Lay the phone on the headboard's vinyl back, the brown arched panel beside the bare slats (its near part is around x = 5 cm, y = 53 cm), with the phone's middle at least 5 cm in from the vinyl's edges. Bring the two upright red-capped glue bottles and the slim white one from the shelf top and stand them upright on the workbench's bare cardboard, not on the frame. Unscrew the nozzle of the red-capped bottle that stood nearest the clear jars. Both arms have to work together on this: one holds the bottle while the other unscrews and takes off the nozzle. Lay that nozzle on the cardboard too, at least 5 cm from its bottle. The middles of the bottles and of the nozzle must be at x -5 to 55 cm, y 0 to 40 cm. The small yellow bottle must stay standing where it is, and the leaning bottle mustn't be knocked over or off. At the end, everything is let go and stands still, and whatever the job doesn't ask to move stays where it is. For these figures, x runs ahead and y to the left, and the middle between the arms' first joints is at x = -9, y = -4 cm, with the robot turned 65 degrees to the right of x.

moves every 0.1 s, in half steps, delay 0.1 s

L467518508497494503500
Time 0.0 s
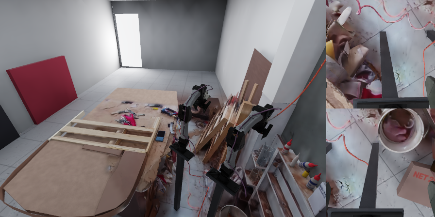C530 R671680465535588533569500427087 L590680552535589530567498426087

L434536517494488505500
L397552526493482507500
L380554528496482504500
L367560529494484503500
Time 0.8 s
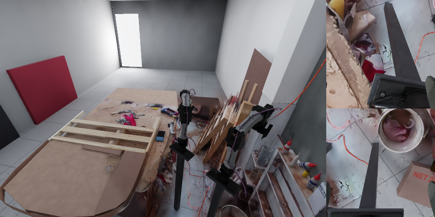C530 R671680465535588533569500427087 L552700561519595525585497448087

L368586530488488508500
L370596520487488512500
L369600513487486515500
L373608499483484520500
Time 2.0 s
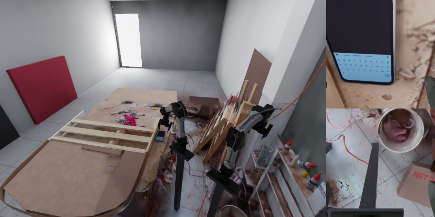C530 R671680465535588533569500427087 L501751561487599505596513477087

L482516486495496507500
L490506492
L492504497
L493502495
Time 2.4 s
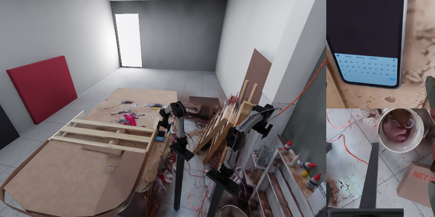C530 R671680465535588533569500427087 L500753560485599502596515478087

L493502498
L493502498
L496502498
hold
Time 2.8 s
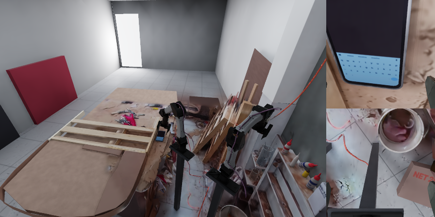C530 R671680465535588533569500427087 L499753559484599503596516478087

hold
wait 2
L498516507499496499500
L496532514499494499500
L496540514500492500500
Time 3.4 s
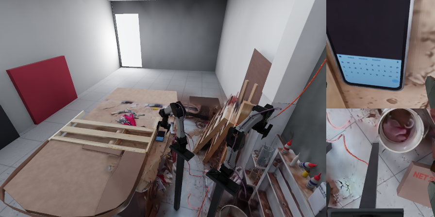C530 R671680465535588533569500427087 L498754560484599502596516478087

L496536514501492501500
L498530507501492501500
L501530501
L504520499
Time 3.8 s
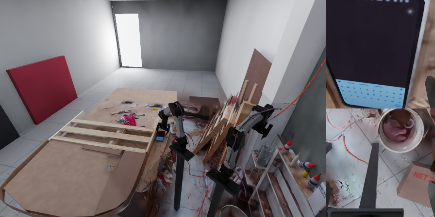C530 R671680465535588533569500427087 L497761562484599502597516480087

L504508499
hold
hold
hold
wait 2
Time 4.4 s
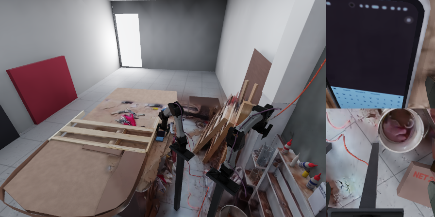C530 R671680465535588533569500427087 L497763561484599501597516481087

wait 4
L503500503
L503500503
L496500504
L488500505
L481500506501500499500
L475500509
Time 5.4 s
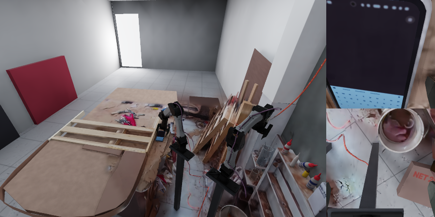C530 R671680465535588533569500427087 L497763561484599501597516482087

L477502510500502494500
L482502513500504494500
L488502511500504492500
L491502511500504492500
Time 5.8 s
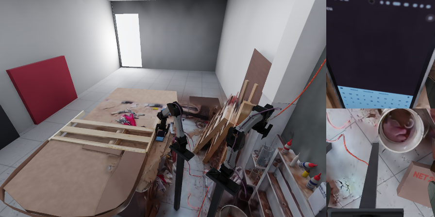C530 R671680465535588533569500427087 L495763561486599500598514483087

L494504511499504490500
L494504511501504489500
L492502512502502493500
L491502514503500494500
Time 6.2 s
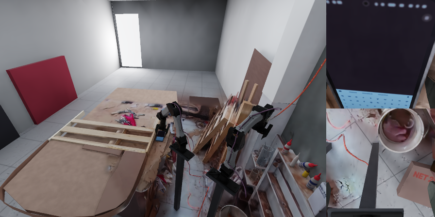C530 R671680465535588533569500427087 L495763560490599498598510481087

L489500512
L489500512
L489500512
L488500511
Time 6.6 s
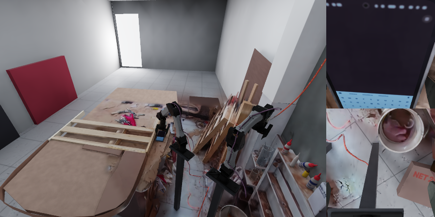C530 R671680465535588533569500427087 L496764560492600497598507481086

L487498509
L487498509
L487498509
L485498508
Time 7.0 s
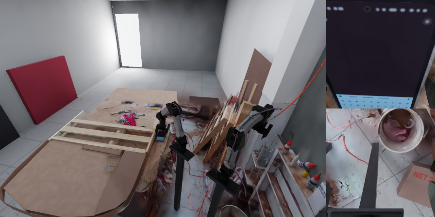C530 R671680465535588533569500427087 L496764561494600498598505481086

L485498508
L485498508
L485498508
L495498507503500503500
L505498506503500500500
L508500503500500497500
L511502503500500494500
L513502502500500492500
L515504502499500490500
L514504501501500489500
L513504502499500490500
L510502502500500492500
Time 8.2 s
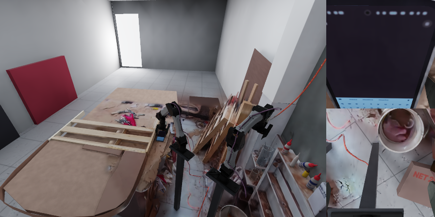C530 R671680465535588533569500427087 L497764561498600498598502481086

L508502500
L506502500
L506500500
L506500500
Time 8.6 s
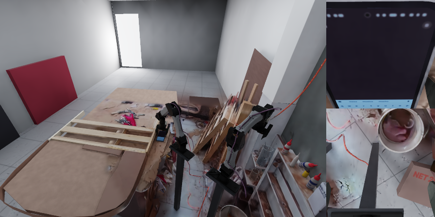C530 R671680465535588533569500427087 L498765561500600498598500481086

L506500500
L506500500
L504500499
L504500499
L504500499
L504502499
L504502499
L504502499
L504500499500500500460
L504500499500500500460
L504502499499500499460
L504502499499500499460
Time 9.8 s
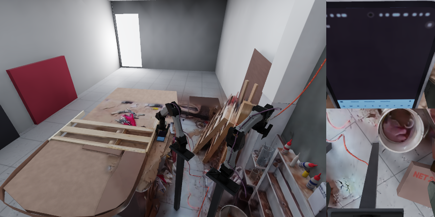C530 R671680465535588533569500427087 L498765561500600498598499481083

L504502499500500500460
hold
L504502499
L504502499
L504502499
L504472499
L503442497
L499400501
L482360519508502509490
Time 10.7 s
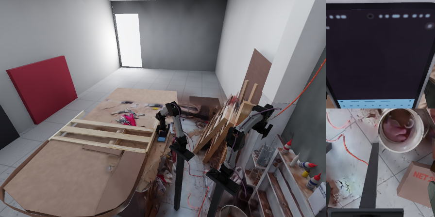C530 R671680465535588533569500427087 L501763558506600493598493482083

L447338510518500516490
L427338485520500522490
L407382433516498521490
L393424400512500519490
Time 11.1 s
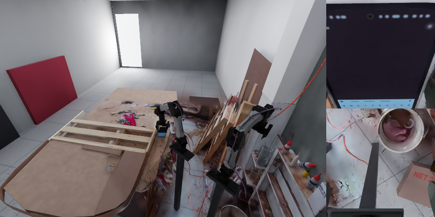C530 R671680465535588533568500427087 L499744554509599494599491487083

L390452378508502517490
L401466360501506513490
L408470359498508513490
L406468361499510514490
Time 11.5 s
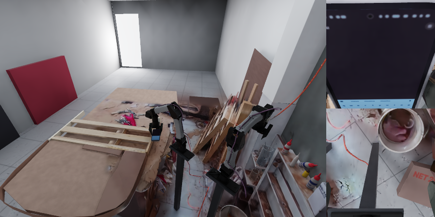C530 R671680465535588533568500427087 L483740535507600500600493496083

L407468358496512514490
L405466356496512514490
L399464359496512514490
L390466360495512515490
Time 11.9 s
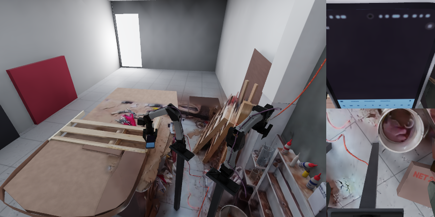C530 R671680465535588533568500427087 L471740511507600502600493502083

L391470359494512514490
L395470357492510512490
L395468355491510511490
L394466353491508511490
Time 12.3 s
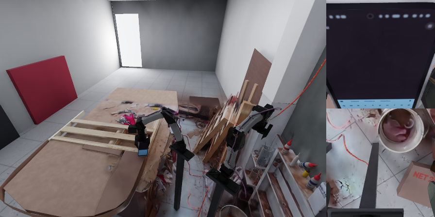C530 R671680465535588533568500427087 L456740489506600504600494506083

L400468356489508512490
L404470361489508512490
L422488384488510511490
L434506403488510511490
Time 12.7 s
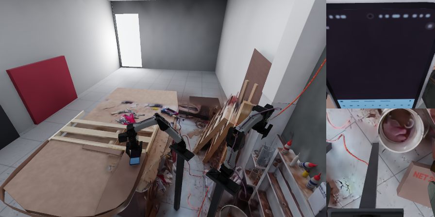C530 R671680465535588533568500427087 L442740468505600505599494509083

L458518436488510508490
L468522456488510508490
L476514468488510508490
L487512474488508505490
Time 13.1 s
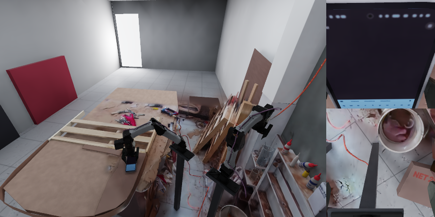C530 R671680465535588533568500427087 L436748460503600505600496508083

L498516477490506501490
L500516479490506498490
L501510480490506498490
L504506480492506497490
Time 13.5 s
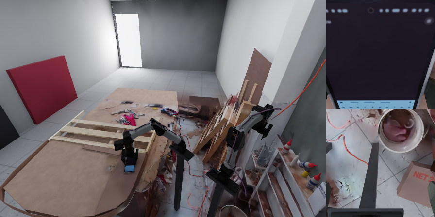C530 R671680465535588533568500427087 L435750459501600503600499508083

L504506480492506497490
L505506482492506497490
L505506482492506497490
L505506482492506497490
L505506482492504497490
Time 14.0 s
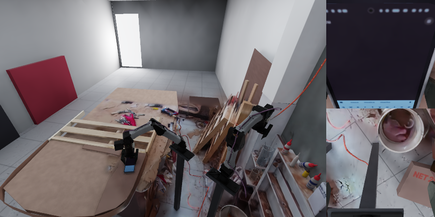C530 R671680465535588533568500427087 L435750459501600503600499507083

L505506482492504497490
L505506485494504497490
L506506486494504497490
L506506486494502497490
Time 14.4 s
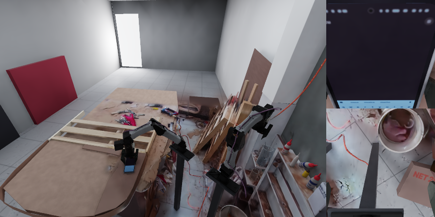C530 R671680465535588533568500427087 L435750459501600503600499506083

L506506486494502497490
L506506486494502497490
L506506486494502497490
L506506486494502497490
L506506486494502497490
L506506486494502497490
L506506486494502497490
R518508481502508493500 L503502492494502497514
R536516465502516487500 L501500499494502497505
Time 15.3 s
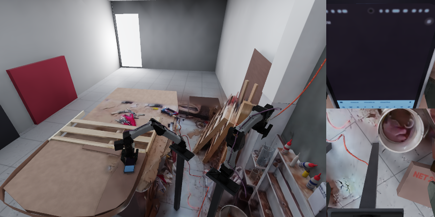C530 R672680465536587533568500427087 L435750459501600503600499506083

R553526439502526482500 L497496497494502497500
R563530421504532478500 L494492500
R574534406503538473494 L489486499
R579540399503542473494 L483480499
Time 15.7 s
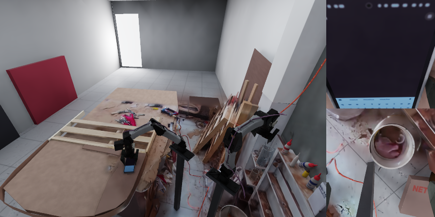C530 R684684455553579530553496416085 L435750458502600501600498506086

R580544398503544473493 L479472498
R579546396503544473500 L478464496
R576548396503544473500 L479450498497502506500
R576546396506546473500 L480438499497502508500
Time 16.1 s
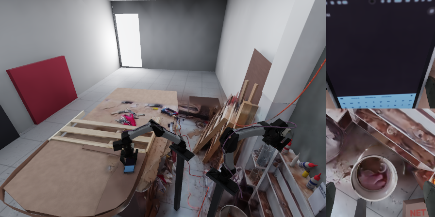C530 R699690441572567518533491406078 L434749458505600501600495506086

R575548398507548475495 L483418499495502510500
R575550398508548476495 L489406502495502510500
R576556399511548479494 L499390520495500510500
R576566399511550482500 L511380536497500511500
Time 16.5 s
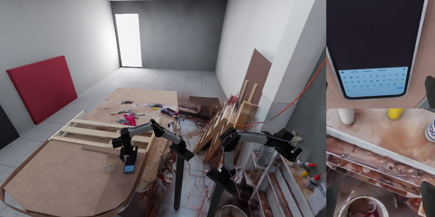C530 R715695425587550501507490401073 L435741458507600502600493506086

R565564408512546484500 L532390577495496512500
R557558416512542486500 L542392618493494519500
R543548429509536489500 L562402649495492518500
R537542437508532490500 L571420657496490514500
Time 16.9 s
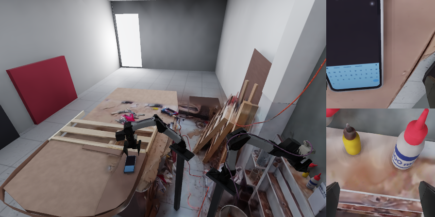C530 R728702411591538484485495401071 L443732470508600501600492505086

R518532457507522496500 L579440650498484510500
R504528472506516500500 L582448647498482510500
R497518484504510502500 L585450644499482511496
R498514489503506503500 L588448642501482513500
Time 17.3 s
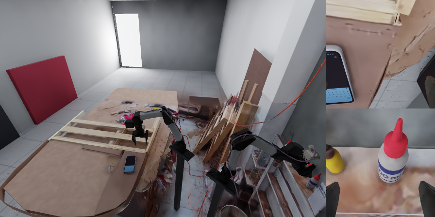C530 R732705406591535477476498403071 L456727495508600499600492505086

R496516490503506503500 L594448636501480513489
R496514490503506503500 L599452634501480513491
R498514491 L607456630502482511483
R497512494 L611460626504482513487
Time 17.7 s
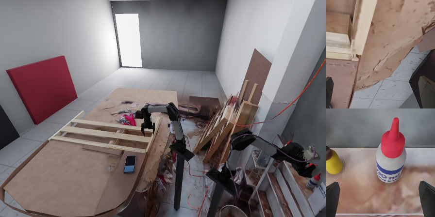C530 R732705405590535475473499404071 L474723521507600496600494506069

R497508497 L609462615505482512482
R499504499 L607464606505482512488
L590466588505482509486
L580468573507482507492
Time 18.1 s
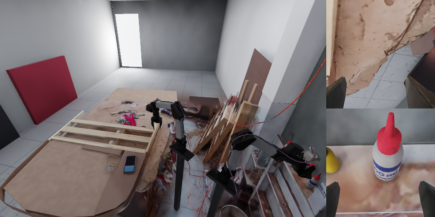C530 R732706405590536474473499404071 L489721538504600495600496507050

L549470542507484507500
L527470521507486507500
L512470508507488507500
L508470506507492507500
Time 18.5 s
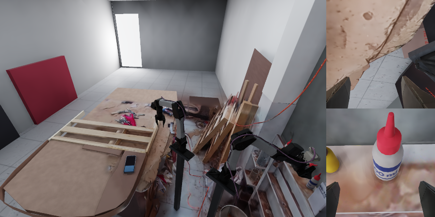C530 R732707405590536474473499404071 L496721544504600495599497512044

L507470507507496507500
L507470507507498507500
L504472507508498506500
L498478507508500506500
